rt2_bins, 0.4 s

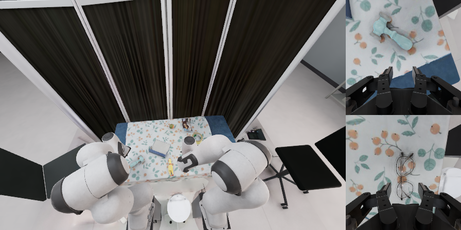R 299 -91 74, 1 0 -100, -99 -12 0, 54. L 319 408 115, -1 0 -100, -92 40 1, 40. Camera -95 15 1133, 64 -1 -77, -3 -100 -2

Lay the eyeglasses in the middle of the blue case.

0 128 128 128 128 128 128 93 128 128 128 128 128 128 136
